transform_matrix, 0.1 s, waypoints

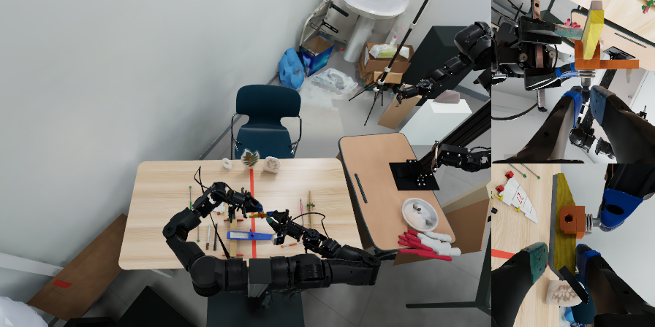R 243 -68 278, 58 78 -25, 45 -4 89, 23. L 265 -39 315, -19 -85 -49, 91 4 -42, 8. Camera -97 46 1329, 49 -3 -87, -4 -100 1
right matrix: -0.685 0.446 0.576 0.243 0.628 -0.039 0.777 -0.068 0.369 0.894 -0.254 0.278; gripper: 0.023
left matrix: -0.377 0.906 -0.193 0.265 0.524 0.037 -0.851 -0.039 -0.763 -0.422 -0.489 0.315; gripper: 0.008

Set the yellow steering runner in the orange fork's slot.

right matrix: -0.676 0.451 0.583 0.244 0.635 -0.046 0.771 -0.068 0.375 0.891 -0.255 0.279; gripper: 0.001
left matrix: -0.373 0.909 -0.185 0.265 0.522 0.040 -0.852 -0.039 -0.767 -0.414 -0.489 0.315; gripper: 0.019
